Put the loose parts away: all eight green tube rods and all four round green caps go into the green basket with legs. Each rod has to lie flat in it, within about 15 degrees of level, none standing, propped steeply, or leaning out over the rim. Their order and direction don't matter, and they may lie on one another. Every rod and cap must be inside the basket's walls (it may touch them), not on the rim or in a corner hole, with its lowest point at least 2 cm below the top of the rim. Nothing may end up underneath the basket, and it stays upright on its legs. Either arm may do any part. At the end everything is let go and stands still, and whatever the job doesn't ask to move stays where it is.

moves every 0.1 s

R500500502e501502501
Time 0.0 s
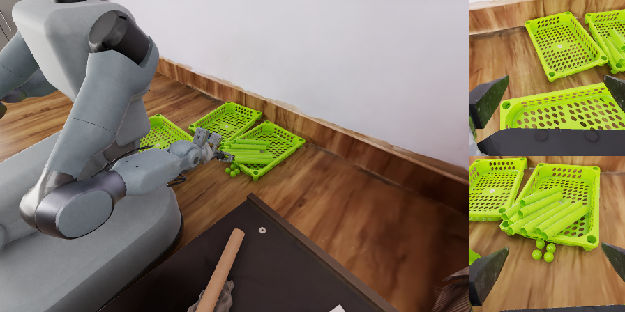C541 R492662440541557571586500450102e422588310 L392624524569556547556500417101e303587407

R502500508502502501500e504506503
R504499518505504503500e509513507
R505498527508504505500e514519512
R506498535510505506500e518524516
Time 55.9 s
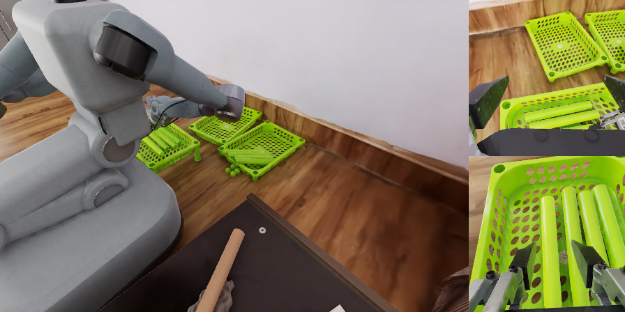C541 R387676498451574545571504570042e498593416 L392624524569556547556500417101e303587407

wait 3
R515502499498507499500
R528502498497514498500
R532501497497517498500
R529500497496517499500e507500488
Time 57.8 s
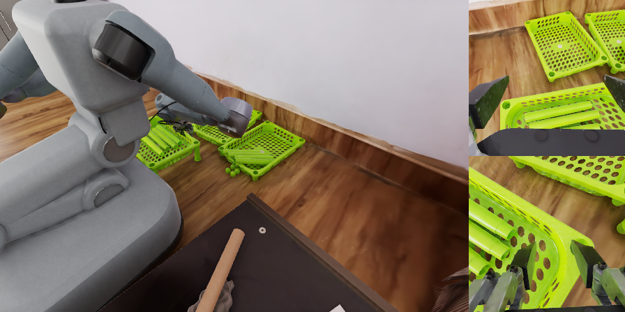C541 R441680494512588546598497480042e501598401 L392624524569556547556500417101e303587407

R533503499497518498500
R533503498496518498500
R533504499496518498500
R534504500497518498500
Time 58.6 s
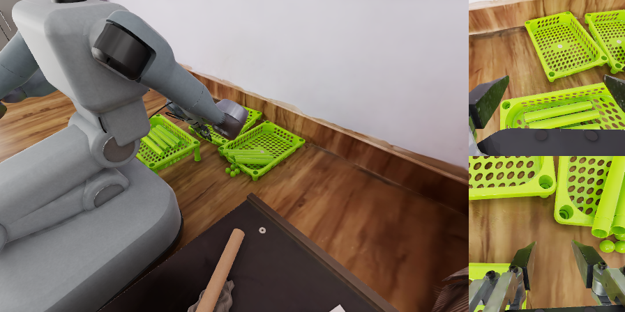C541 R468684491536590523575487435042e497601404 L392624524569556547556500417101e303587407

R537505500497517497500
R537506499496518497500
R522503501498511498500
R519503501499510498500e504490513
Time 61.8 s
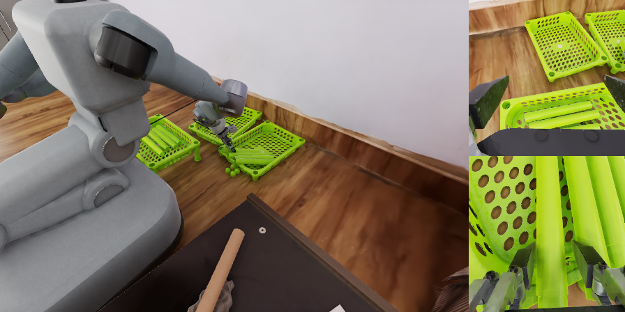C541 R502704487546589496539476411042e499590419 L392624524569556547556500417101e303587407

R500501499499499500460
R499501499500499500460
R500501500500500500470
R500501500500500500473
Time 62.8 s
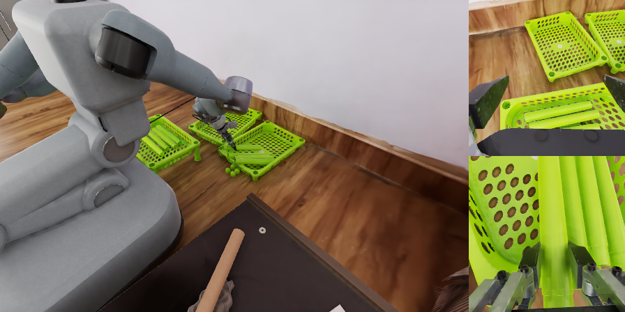C541 R502696487546589497541475412029e503586417 L392624524569556547556500417101e303587407

R493464503503489503490e527469492
R490464503504486503490
R490480500502491503490
R494493501501497501490
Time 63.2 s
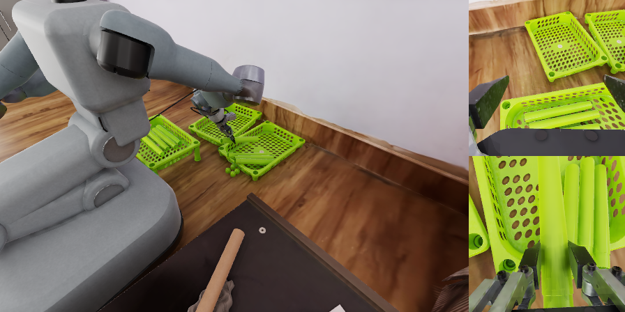C541 R500684487543590507554480418029e512576414 L392624524569556547556500417101e303587407

R498500500
hold
hold
R488492501501494502490
R476483501503488503490
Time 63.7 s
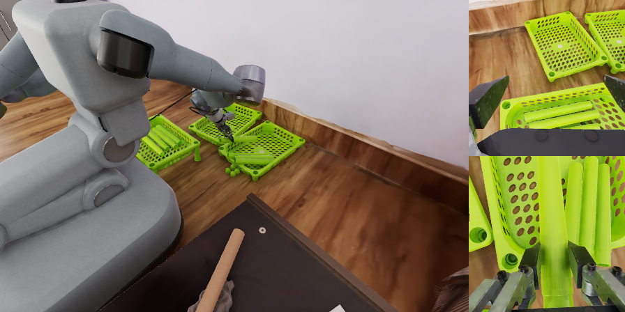C541 R497682487541591510559482421029e513575413 L392624524569556547556500417101e303587407

R468481502504485504490
R465484501504485504490e509483498
R464488500503485504490e507483501
R465489500503485504490
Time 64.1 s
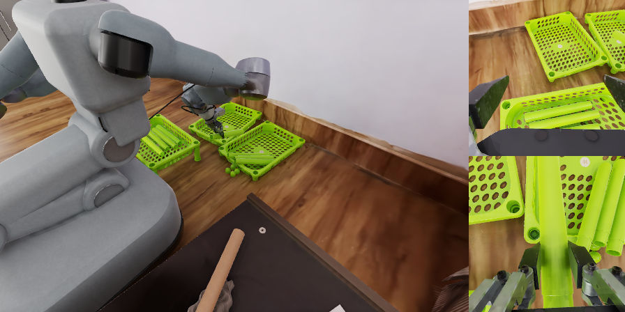C541 R485677488533592521573489432029e517570412 L392624524569556547556500417101e303587407

R465491500503485504490
R464493499504485504490
R464494500504485504490
R464496498503485504490
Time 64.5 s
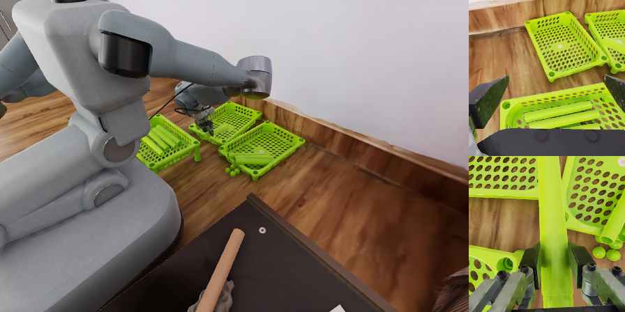C541 R468673488521592534587498451029e518569410 L392624524569556547556500417101e303587407

R464497500503486503490
R464498499503486503490
R462498499503485504490
R463499498503485504490
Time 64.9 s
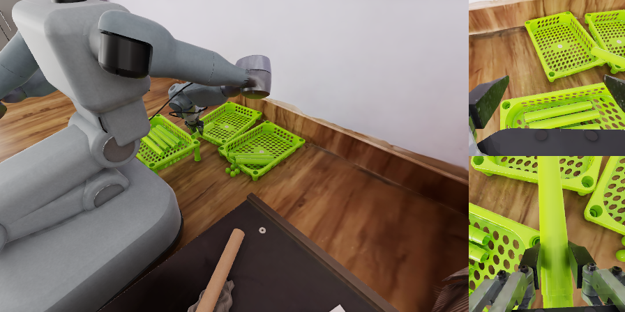C541 R454673488509591541595505470029e517569412 L392624524569556547556500417101e303587407

R464499500504486504490
R464500500503486504490
R463501499502487503490
R462500499502489503490
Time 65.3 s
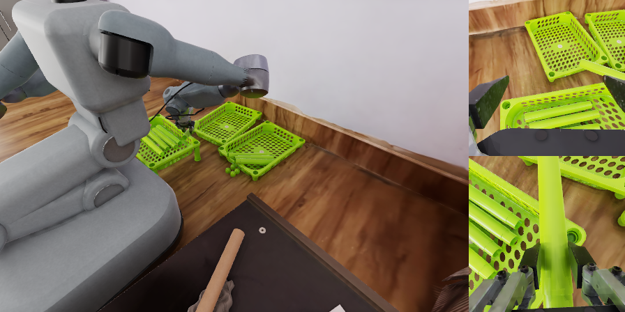C541 R441672489497589546599510487029e516569414 L392624524569556547556500417101e303587407

R463500498502490503490
R463501498502490502490
R462501498502490502490
R463501498502490503490e490514506
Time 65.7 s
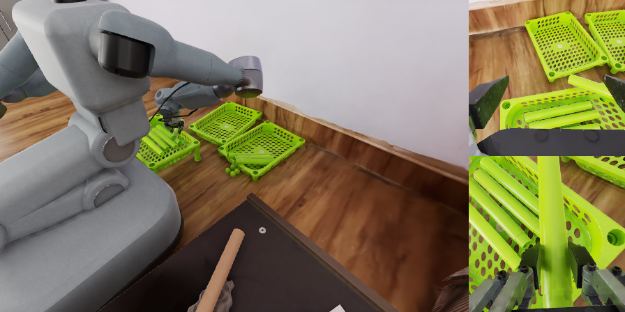C541 R424672489486587548599514504029e512572419 L392624524569556547556500417101e303587407

R465501499503489503490e492513502
R465501500503487504490
R464500500503486504490
R467502500503486503490
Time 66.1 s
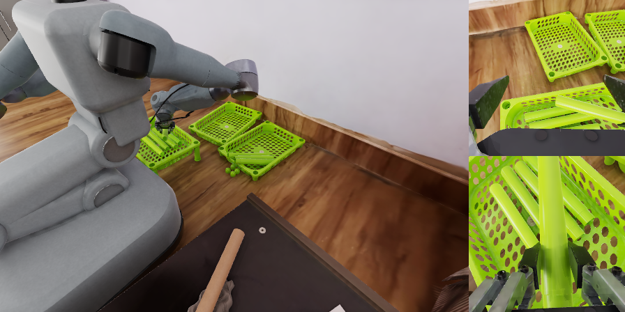C541 R408672488472583548595519523029e509575421 L392624524569556547556500417101e303587407

R466502501503486503490e491510505
R467503501503486503490e490513503
R465505500503487504490
R466506501504487504490
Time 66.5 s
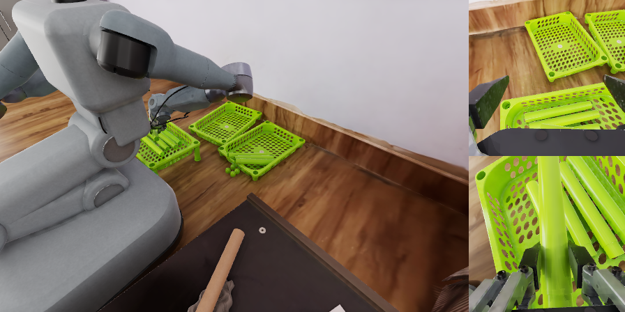C541 R394672488458579545587522544029e504579424 L392624524569556547556500417101e303587407

R468512500503486503490
R469515500503486503490e485517503
R474521501504487503490e485521499
R477526500503488504490
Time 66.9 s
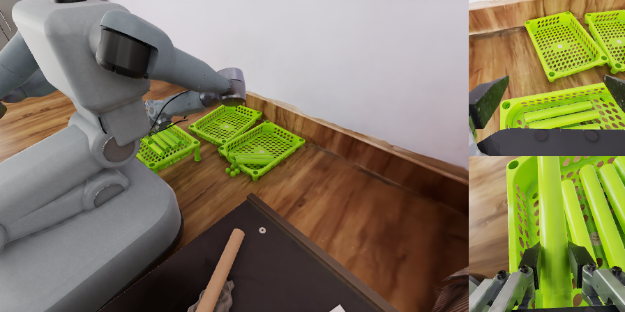C541 R381678488444573539575524562029e499584426 L392624524569556547556500417101e303587407

R487532502502491502490
R496537502501494500490e485522494
R500537501e487526486
R501534500
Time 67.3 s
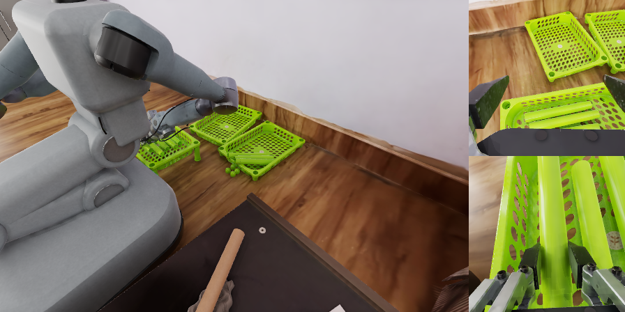C541 R378690487440572535569523569029e493590425 L392624524569556547556500417101e303587407

R502527502
R501523501
R501516500e492517486
R500511500e495517483
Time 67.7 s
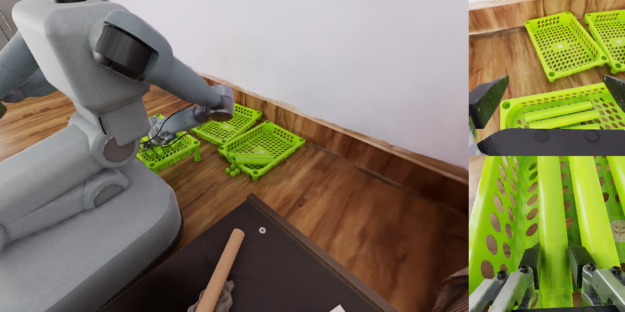C541 R378700487441572535569523569029e489596423 L392624524569556547556500417101e303587407

R500505501499502501514
R501502502500501500509
R501501501500500500507
R502502501
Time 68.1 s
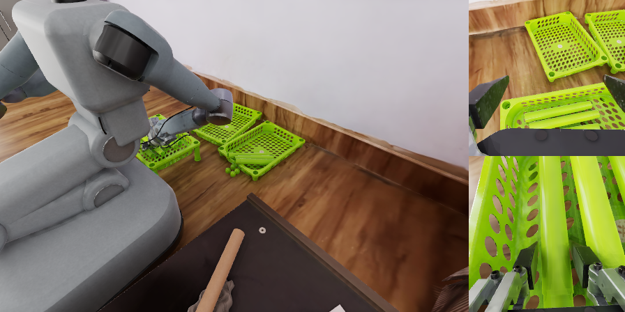C541 R377700488440572535569524569037e489598420 L392624524569556547556500417101e303587407

R502502501
R502502501
R502502501
R506493499
R509483497
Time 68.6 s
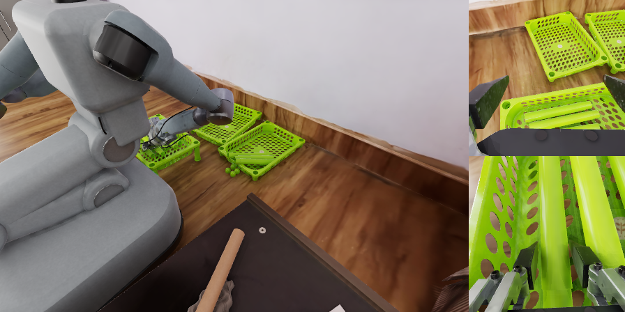C541 R379699487441572535569524568037e490597420 L392624524569556547556500417101e303587407

R508465498
R503451500e521489490
R504444501501500501506e523487489
R507444501501500501506
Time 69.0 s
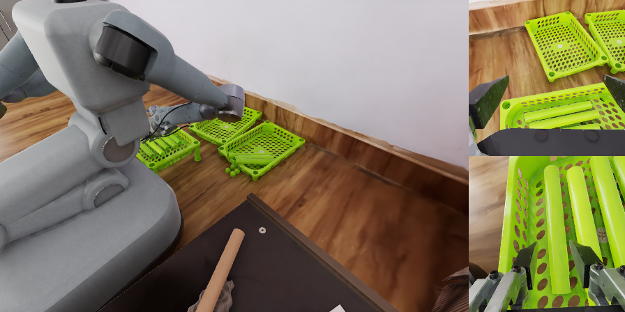C541 R383682486441573535570524568040e498592417 L392624524569556547556500417101e303587407

R505465501
R500486502
R499499499
hold
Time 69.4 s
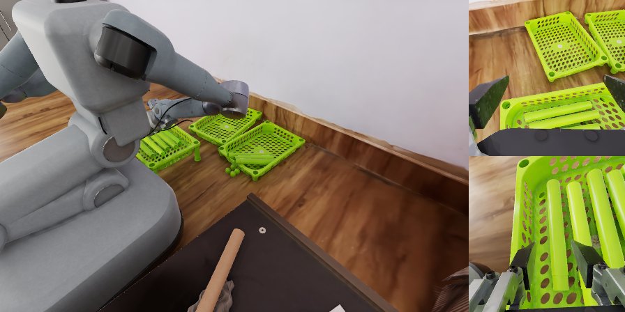C541 R383676487441572536569523568042e501589416 L392624524569556547556500417101e303587407

hold
R502500503500502500500e500500499
R509500514501506500500e500501498
R520499529502511499500e500502497
R533500543502517498500e500503496
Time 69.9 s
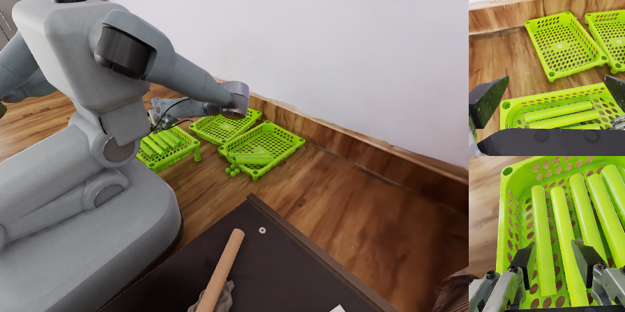C541 R389676494446572543577521560042e501590415 L392624524569556547556500417101e303587407

R546501553503523497500e499504496
R559502556502527496500e499505495
R573503554501530496500e499505494
R586504550500534495500e499505493
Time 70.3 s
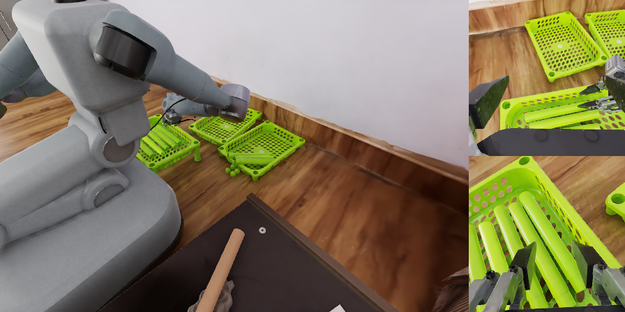C541 R415677517472574561596515525042e501592413 L392624524569556547556500417101e303587407

R597508539498536494500e498506493
R601510525496537494500e498506493
R606512508494539494500e498506492
R604514492492539494500e498506492
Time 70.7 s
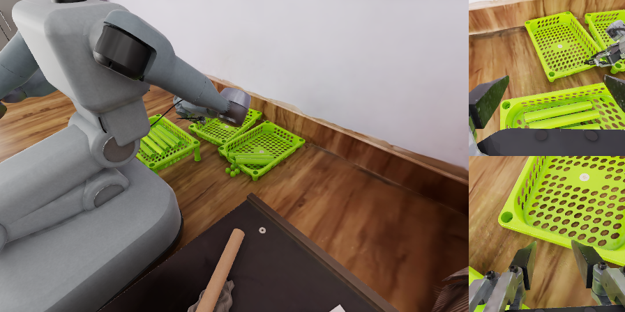C541 R457681524514579559595506470042e500594411 L392624524569556547556500417101e303587407

R597515476490537495500e498506492
R587515462488536496500e499506492
R576514452487534497500e499505492
R561512447487531498500e499505493
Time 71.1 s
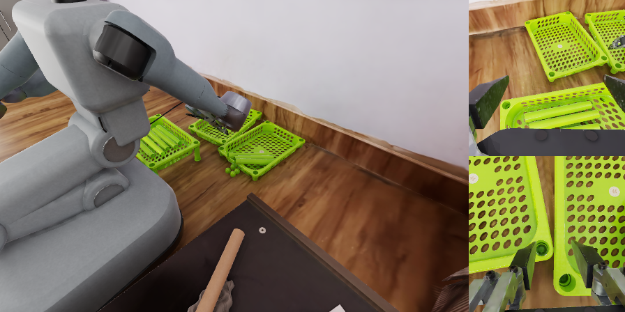C541 R492687507542586529569491428042e500596408 L392624524569556547556500417101e303587407

R547510446487527498500e499504494
R534508450488523499500e498504495
R523506458490519500500e498504496
R515504468493514500500e499502496
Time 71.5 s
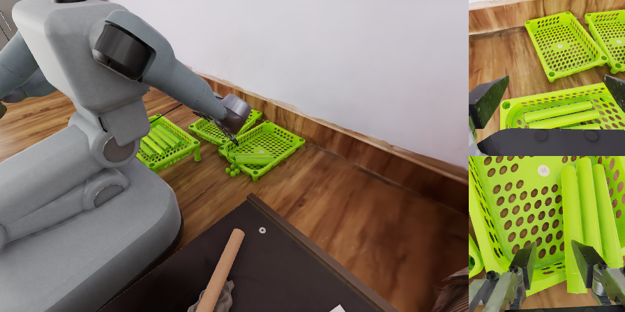C541 R505690488548588501544477413042e499597406 L392624524569556547556500417101e303587407

R508502481496508501500e500501497
R503501492498503501500e500501498
R502500498
hold
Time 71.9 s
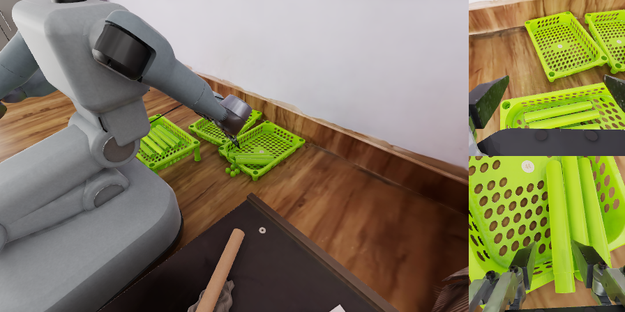C541 R506691485547588496540475412042e499598406 L392624524569556547556500417101e303587407

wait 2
R510509500
R520518500
R525523499
R524523498500500499500
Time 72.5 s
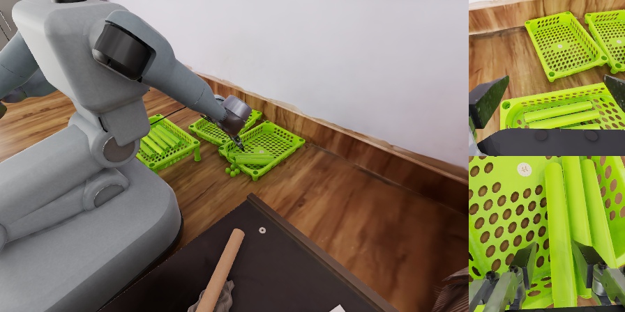C541 R512696485547588497540475412042e499598406 L392624524569556547556500417101e303587407

R516522498e501496507
R507522497e499497509
R504516501
R501512501
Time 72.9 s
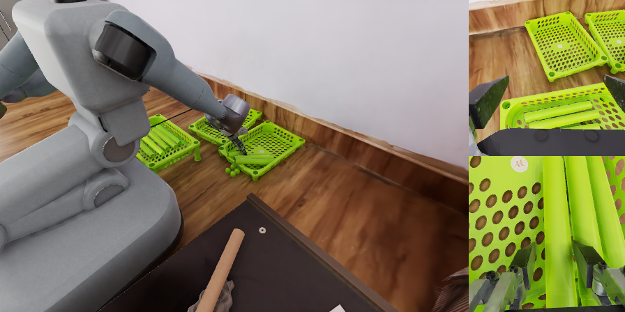C541 R516705485547588496540475412042e499597408 L392624524569556547556500417101e303587407

R500507500
R499503499
R500501501500500500460
R500500501500500500460
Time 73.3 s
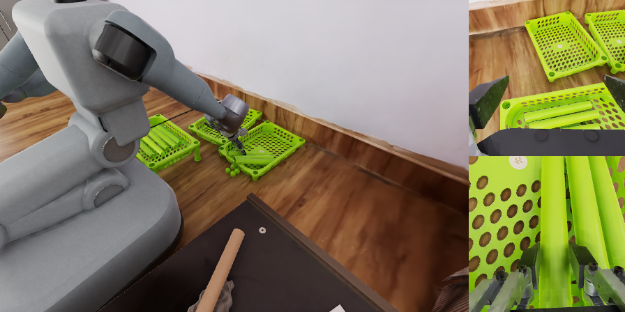C541 R516706484547588496540475412030e498598408 L392624524569556547556500417101e303587407

R499500501500500500470
R499500501501500500472
R499500501501500500472
R499500501500500500472
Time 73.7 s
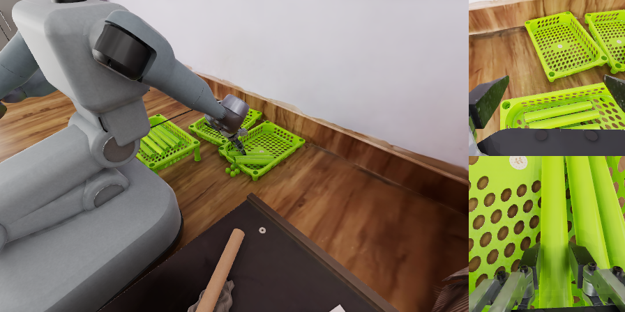C541 R516706484547588496539475412030e498598408 L392624524569556547556500417101e303587407

R500488501
R500476501
R500466505502496500490
R499463506503492501490
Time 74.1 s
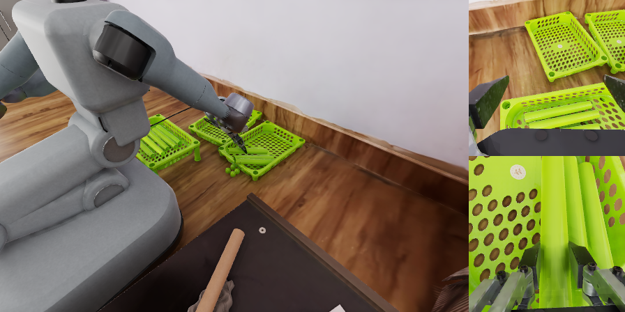C541 R517698484547588498542475413030e503595405 L392624524569556547556500417101e303587407

R493464505503488501490e527477487
R488465507504486501490e526474488
R490478507503491501490
R494492504501497501490
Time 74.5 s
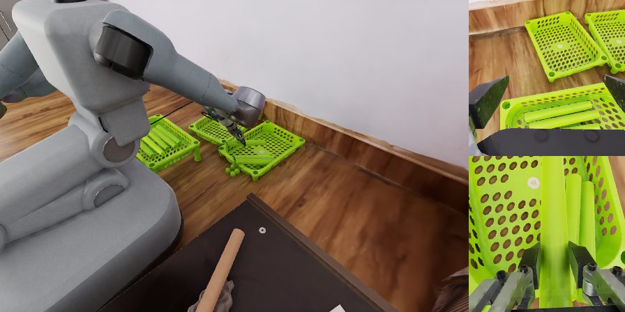C541 R514687485546589507553478418030e510588401 L392624524569556547556500417101e303587407

R498499501
hold
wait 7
R488493504502494501490
R477485506503488501490
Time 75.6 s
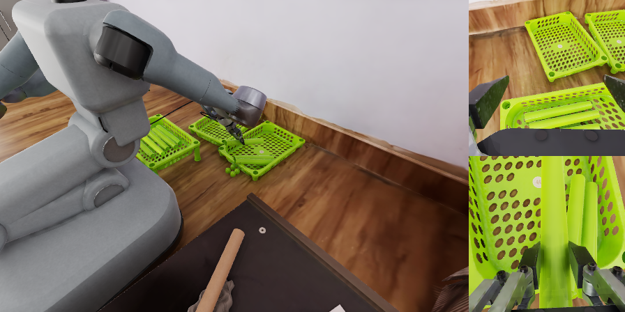C541 R511685486545589510558480421030e511587400 L392624524569556547556500417101e303587407

R469484508503485502490
R466486509503485502490
R466489508503485502490e507489502
R465492508503485502490e507489503
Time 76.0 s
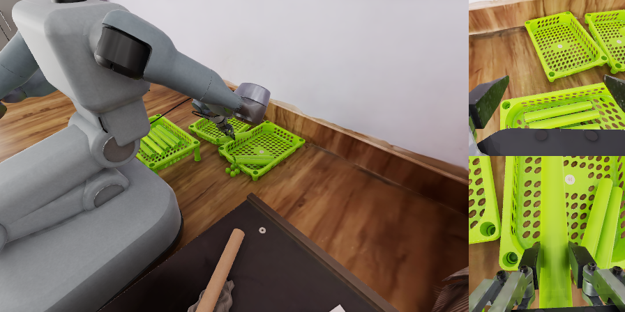C541 R499681489539589522572484433030e514584398 L392624524569556547556500417101e303587407

R466493508503485501490
R465495507503485501490
R465497507503485502490
R465497507503486502490
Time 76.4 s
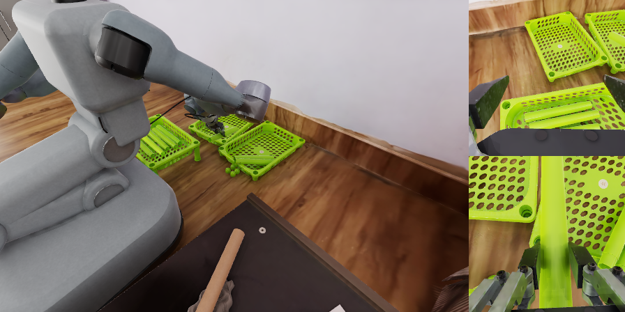C541 R483678493531589535587489451030e515582399 L392624524569556547556500417101e303587407

R466498507503486502490
R464499508503485502490
R465499508503485501490
R464499507503486501490
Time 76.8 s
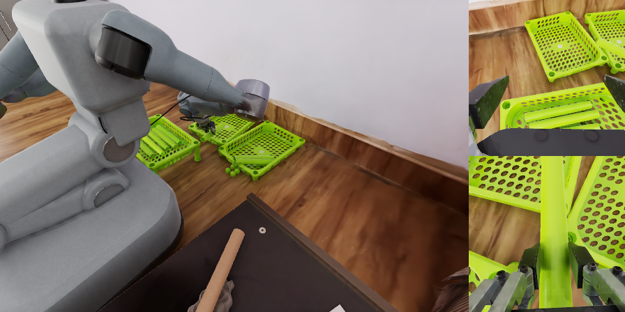C541 R471678496522587543594493468030e514582400 L392624524569556547556500417101e303587407

R464500507502486502490
R464500508502485502490
R467499508503485502490
R466500507503486502490
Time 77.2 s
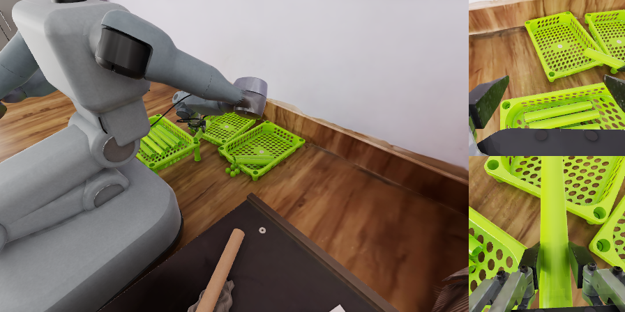C541 R455677499508586551599497490030e513582404 L392624524569556547556500417101e303587407

R466500507503486501490
R465500508503486501490
R467500508503486501490
R467501508503486501490
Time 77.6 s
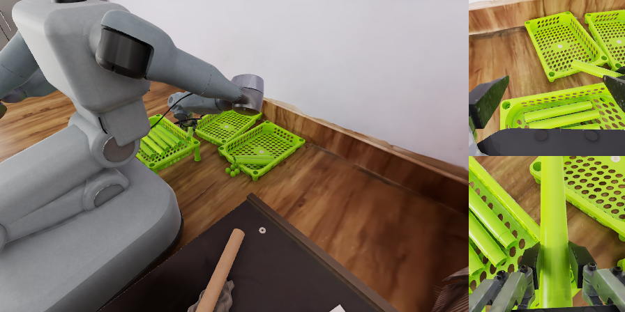C541 R440677502495583555599499511030e512581409 L392624524569556547556500417101e303587407

R467501508503486501490
R467501508503486502490
R468501508503486501490
R469501508503486501490
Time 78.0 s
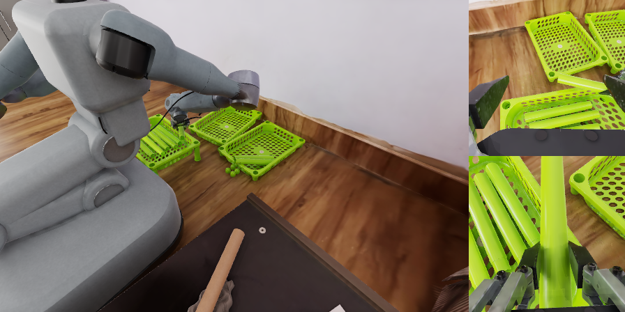C541 R425677505480580556595501532030e509580415 L392624524569556547556500417101e303587407

R468501508503486501490
R470502509503486501490
R468503509503486501490
R469504509503486501490
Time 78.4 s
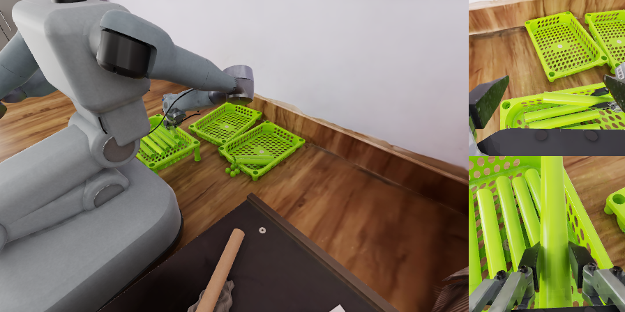C541 R411678507467577554586501552030e505579422 L392624524569556547556500417101e303587407

R469505509503486501490
R471507510503487501490e485507513
R472512509503487501490e483511510
R472517508502487502490
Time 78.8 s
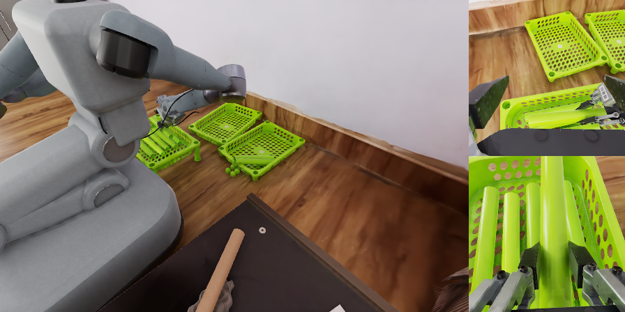C541 R398681510454574549573500569030e499581428 L392624524569556547556500417101e303587407

R481523506502491501490
R492528505502495500490
R498528500e487522493
R500523501e490523488
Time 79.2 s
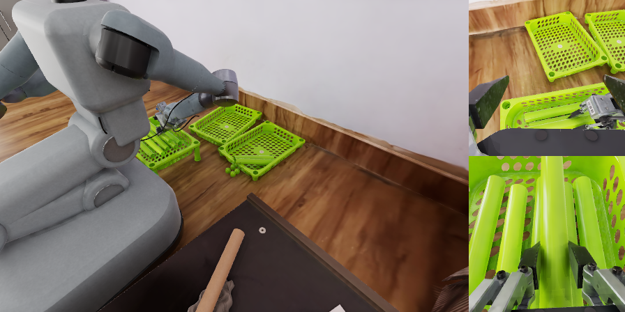C541 R394690511450573546567499574030e493586430 L392624524569556547556500417101e303587407

R500516501
R501510502
R499503502500500500514
R498501501500500500509e498506496
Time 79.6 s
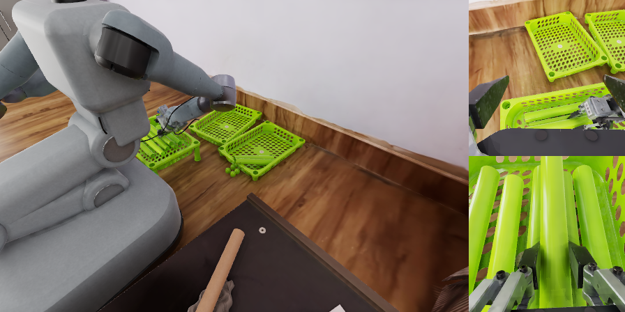C541 R394694512450573546567499574034e491589428 L392624524569556547556500417101e303587407

R498500501500500500507e499505495
hold
hold
hold
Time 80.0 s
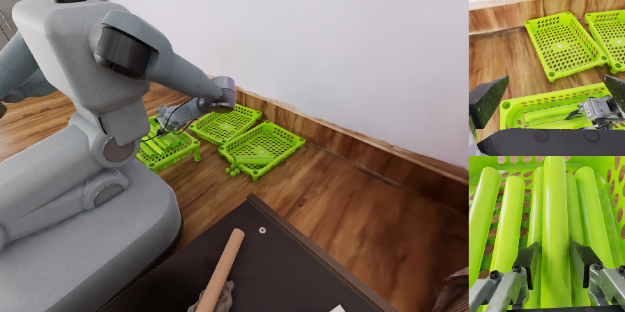C541 R394693512450573546567499574038e492590427 L392624524569556547556500417101e303587407

hold
R503491497
R506482495
R505471497
R503465500e516492491
